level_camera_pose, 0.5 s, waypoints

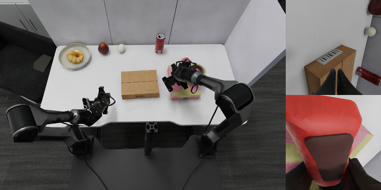R 199 806 520, 11 89 45, -48 -34 80, 32. L -181 810 415, 12 62 77, -7 -77 63, 0. Camera 934, 1 89 46, 100 -1 0
R550701380511589545452466580032 L455702354512562577493423563000

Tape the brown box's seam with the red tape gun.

R545695380505590543475460588000
